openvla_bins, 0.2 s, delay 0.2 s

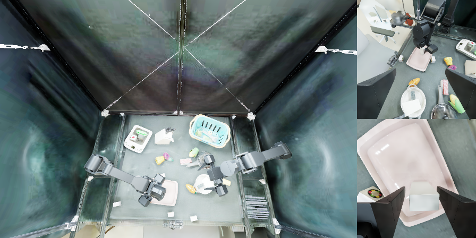R -147 454 975, 13 54 83, -56 73 -39, 55. L 122 296 768, -75 48 45, -30 -86 42, 86. Camera 1127, 2 -45 -90

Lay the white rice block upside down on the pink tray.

128 128 128 144 107 137 164 128 128 128 128 128 128 255
